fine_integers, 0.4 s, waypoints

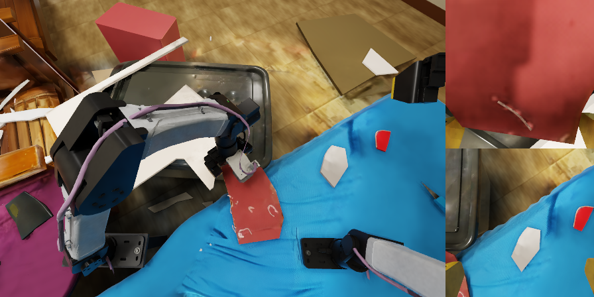R 277 -355 325, 49 0 -87, -1 -100 0, 94. L 248 -23 11, -17 -12 -98, -63 78 1, 88. Camera 53 -1 574, 40 1 -91, 1 -100 0
27672,-35472,32485,-30369,152,-8005,9440,24807,-2269,1123,9759,-27736,846,8760

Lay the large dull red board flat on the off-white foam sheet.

27670,-35471,32485,-30369,152,-8004,9440,25050,-1628,4443,10893,-27314,906,8047
